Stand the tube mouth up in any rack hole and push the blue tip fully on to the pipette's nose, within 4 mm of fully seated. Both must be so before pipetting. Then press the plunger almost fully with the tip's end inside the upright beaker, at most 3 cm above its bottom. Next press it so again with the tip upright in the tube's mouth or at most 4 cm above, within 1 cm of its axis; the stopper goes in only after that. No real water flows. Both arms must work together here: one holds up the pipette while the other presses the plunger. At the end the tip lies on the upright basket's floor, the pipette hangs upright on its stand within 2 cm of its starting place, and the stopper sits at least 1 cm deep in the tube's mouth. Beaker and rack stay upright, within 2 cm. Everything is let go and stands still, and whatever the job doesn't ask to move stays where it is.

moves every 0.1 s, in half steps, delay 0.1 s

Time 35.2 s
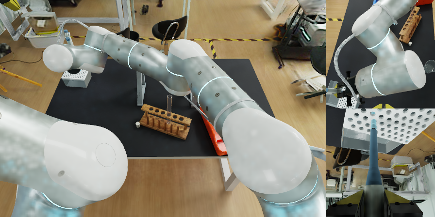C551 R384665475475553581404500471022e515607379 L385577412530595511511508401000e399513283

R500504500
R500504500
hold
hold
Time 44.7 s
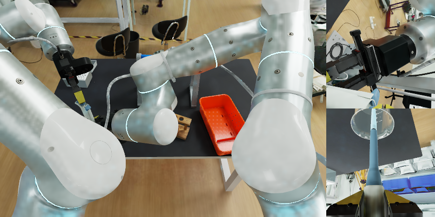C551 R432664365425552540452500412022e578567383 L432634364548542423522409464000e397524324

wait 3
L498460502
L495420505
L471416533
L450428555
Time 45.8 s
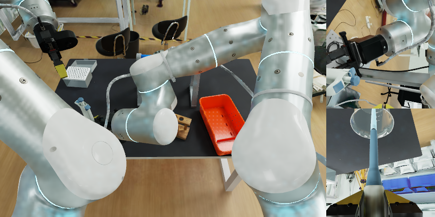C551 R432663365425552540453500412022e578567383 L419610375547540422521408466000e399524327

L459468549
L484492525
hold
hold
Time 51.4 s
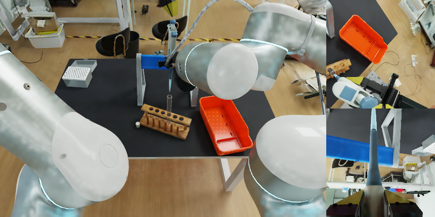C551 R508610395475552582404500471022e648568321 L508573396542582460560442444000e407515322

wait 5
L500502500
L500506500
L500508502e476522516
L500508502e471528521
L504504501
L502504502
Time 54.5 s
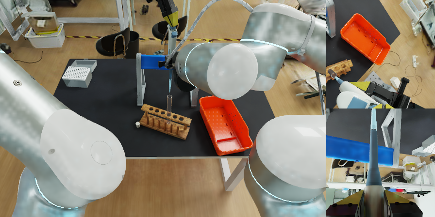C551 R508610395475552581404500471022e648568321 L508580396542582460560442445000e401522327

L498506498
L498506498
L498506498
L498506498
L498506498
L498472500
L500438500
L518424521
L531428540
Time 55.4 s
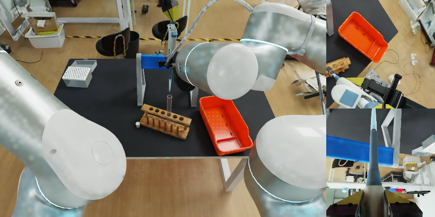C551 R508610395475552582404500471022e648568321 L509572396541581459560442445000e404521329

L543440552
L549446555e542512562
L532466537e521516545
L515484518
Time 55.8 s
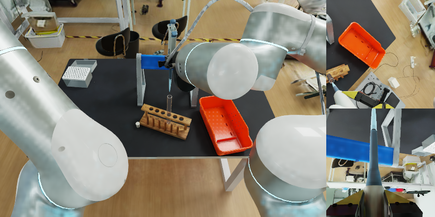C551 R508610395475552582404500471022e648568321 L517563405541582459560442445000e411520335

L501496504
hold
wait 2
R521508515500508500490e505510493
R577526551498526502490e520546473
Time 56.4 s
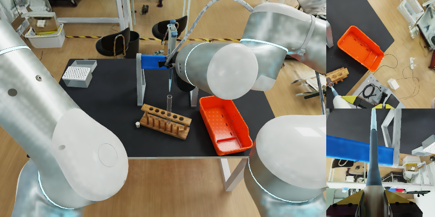C551 R509610397477552582404500473022e649572319 L517562405541582460560442444000e412521337

R647562584495546505490e537594439
R707610593485564506490e543636412
R735666566475572508490e532660396
R722704521469570509490e517666388
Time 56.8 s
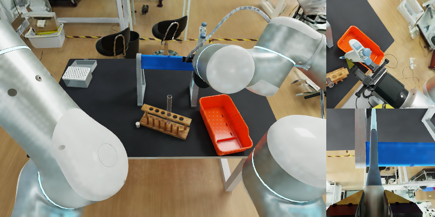C551 R545627414509556582401496513022e654592307 L517562405541582460560442444000e412521337

R686722474465562508490e499654393
R630700449466548505490e486624411
R571636450476528504490e487578441
R522562472488510502490e493530471
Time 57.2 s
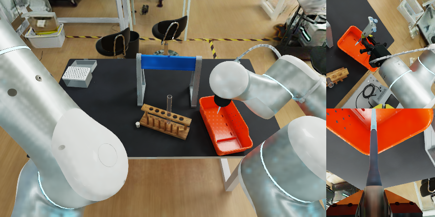C551 R574663409532571563411499546022e654616292 L517562405541582460560442444000e412521337

R506518489
hold
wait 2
L507510505500500502500e501504508
L527542518499498506500e512520537
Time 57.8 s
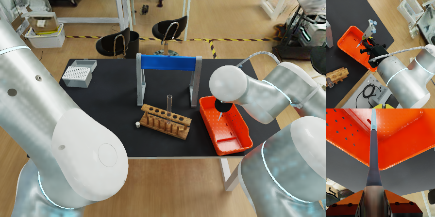C551 R574665408532572561412500547022e654619290 L517563406541582460560443444000e413523340

L558586531494494511500e526542573
L591630534488494516500e546568608
L618662530487496518500e565592627
L643678520489496518500e580612633
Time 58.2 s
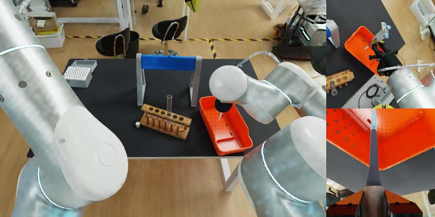C551 R574665408532572561412500547022e654619290 L531585414534585460570449451000e420533355

L656684501488496516500e593626627
L663678482490496514500e601630610
L658664465492496511500e601626589
L643636455491498508500e594614566
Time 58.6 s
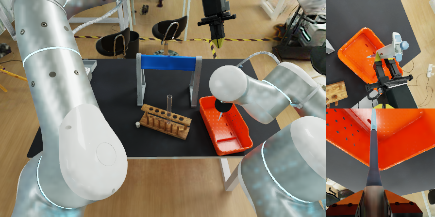C551 R574665408532572561412500547022e654619290 L559620414526587458580457458000e435554375

L612602456492498503500e576592545
L572562470e547558525
L534524484e522526509
L510502496
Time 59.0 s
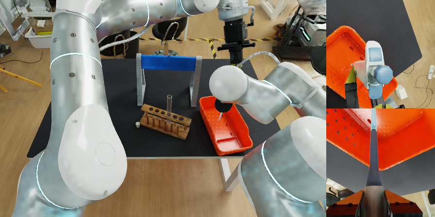C551 R574665408532572561412500547022e654619290 L574634407524586455581457460000e446568382

L503496504
hold
hold
hold
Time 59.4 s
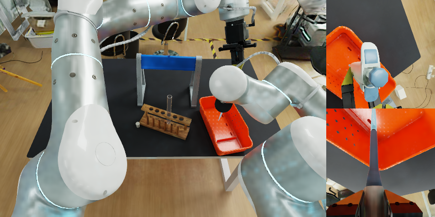C551 R574665408532572561412500547022e654619290 L575634408525586456581456460000e447568382

hold
L500504498
L500506498
L497508496
L497508496
L497508496
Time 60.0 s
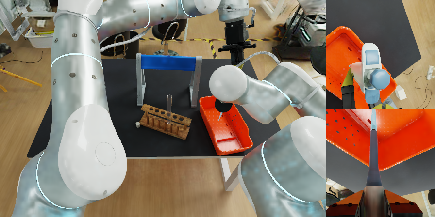C551 R574665408532572561412500547022e654619290 L575635408525586456581456460000e447568382

L497508496
L499508496e498510502
L499508496e498510502
L499510496
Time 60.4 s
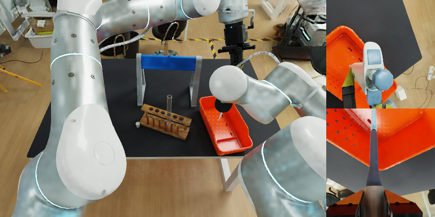C551 R574665408532572561412500547022e654619290 L574636407525586456581456460000e446569382

L497514496
L499512496
L499510494
L499510494
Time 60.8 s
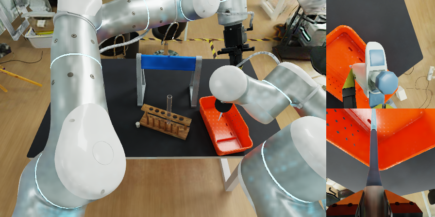C551 R574665408533572561412500547022e654619290 L574638407525586456581456460000e446569382

L497510494
L497512494
L497514494
L497514492
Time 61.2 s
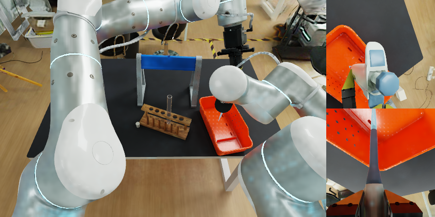C551 R574665408533572561412500547022e654619290 L574638407526586456581456460000e446569382

L495516493
L495516493
L495514493
L497510494
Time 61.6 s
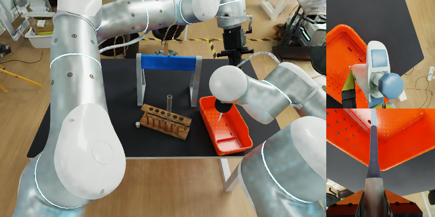C551 R574665408533572561412500547022e654619290 L574640407526586456581456460000e445569382

L497508494
L497506494
L497506496
L497506496
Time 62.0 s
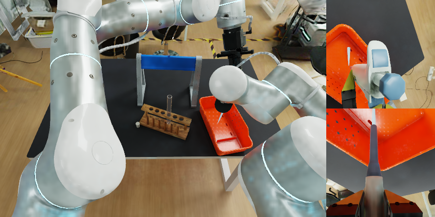C551 R574665408533572561412500547022e654619290 L574640407526586456581456461000e445569382

L497506494
L497506494
L497506496
L497506496
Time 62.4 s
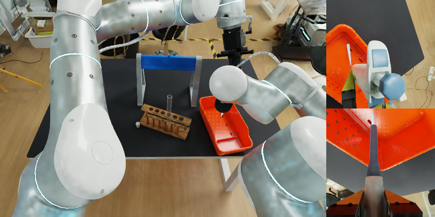C551 R574665408532572561412500547022e654619290 L574640407526586456581456460000e445569382

L500480498
L500454502498502502500
L506436509
L510432513
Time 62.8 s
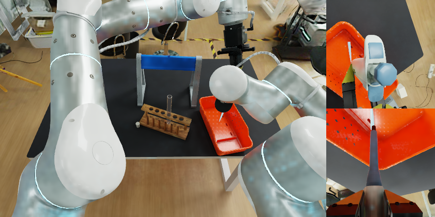C551 R574665408532572561412500547022e654619290 L574634406523586455581457460000e446569382

L508456509
L505482505
hold
L498504500
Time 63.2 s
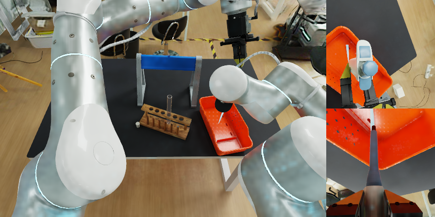C551 R574665408532572561412500547022e654619290 L575628408525586455581456460000e447569382

L500504498
L500504498
hold
hold
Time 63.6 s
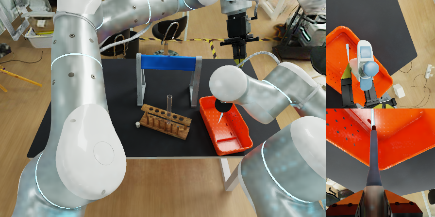C551 R574665408532572561412500547022e654619290 L575628408524586455581456460000e446568382

L468444513502504500500e484474490
L407334527508508499500e448418468
L394284535513506494500e432398456
L439346534513498490500e452432467
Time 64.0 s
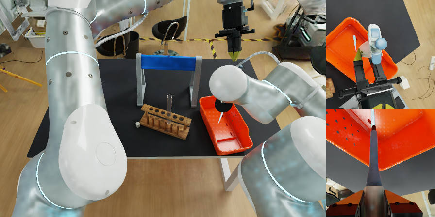C551 R574665408532572561412500547022e654619290 L561606409521587456578458455000e443562380

L482448513505498495500
L497508496
L499508496
hold
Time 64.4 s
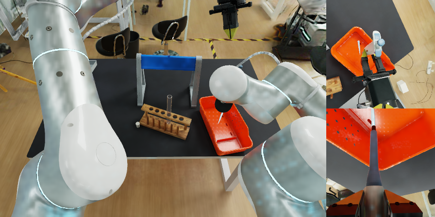C551 R574665408532572561412500547022e654619290 L559600411523588458578457454000e438555377

hold
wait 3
R463474508502490500490
R428450518502478498490
R405430525506472497490
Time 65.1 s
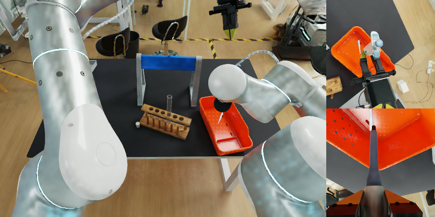C551 R568662409529572563409501541022e653617296 L559600411523588458578457454000e438555377

R405428527506474497490e497462598
R403428526506472497490e494456600
R406426531505472495490
R408428531506474497490
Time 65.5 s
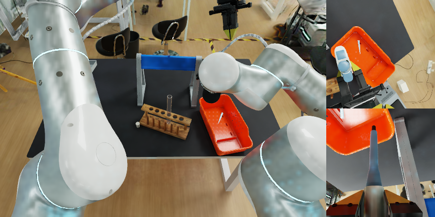C551 R550649413518570569403503523022e652612313 L559600411523588458578457454000e438555377

R405428529506474499490
R442454519504484499490
R480480511e494480523
R501496504e501484504
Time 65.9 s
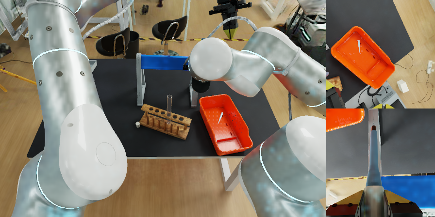C551 R538640416511568572401503512022e649610324 L559600411523588458578457454000e438555377

hold
hold
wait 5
R488506504498500502490e494506513
R458526515495498505490e477522546
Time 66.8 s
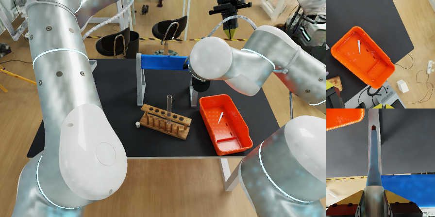C551 R538640417510569572401503512022e647610328 L559600411523588458578457454000e438555377

R413548528493494507490e449542589
R370568535491490508490e421554624
R339576534490488504490e395552642
R323572530494486501490e374542648
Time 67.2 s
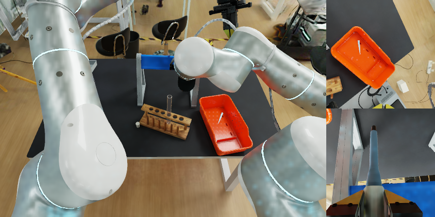C551 R518651424505572569400498509022e635617344 L559600411523588458578457454000e438555377

R319558523500486498490e366526635
R339544518503488493490e371510616
R370526513505490493490e393496588
R418512507503494495490e430492554
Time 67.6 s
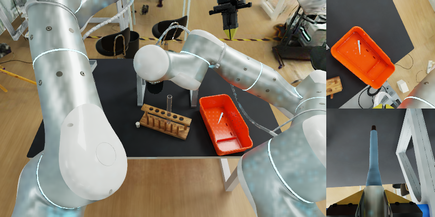C551 R488659429501570571400499502022e616621365 L559600411523588458578457454000e438555377

R464506502e467496523
R490502502
hold
hold
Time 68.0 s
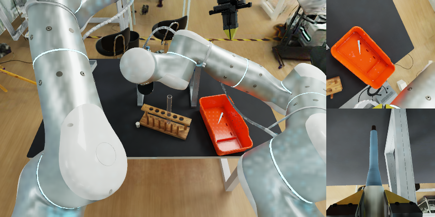C551 R484659429501570571400501501022e609620370 L559600411523588458578457454000e438555377

hold
R498510511e498500500
R498530527e500500500
R503538532e500500500
R507526519e502500500
R505510505
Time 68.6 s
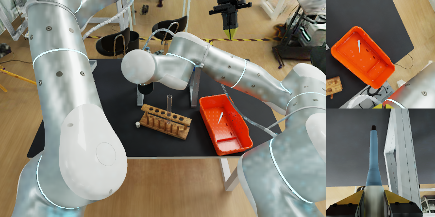C551 R484664434501570571400501501022e609621370 L559600411523588458578457454000e438555377

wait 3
R500504500
R500508500
R500510500
R502510500
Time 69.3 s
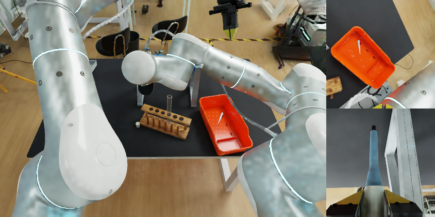C551 R484665434501570571400500501022e609620370 L559600411523588458578457454000e438555377

R502510500
R502510500e501484504
R502510500e501480506
R500508502
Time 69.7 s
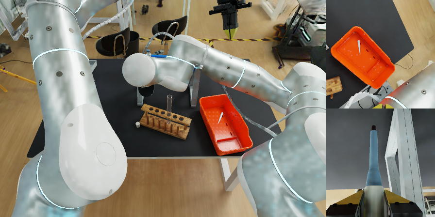C551 R484667434501570571400501501022e609619370 L559600411523588458578457454000e438555377

R498508502
R500508500
R502508498
R500500500
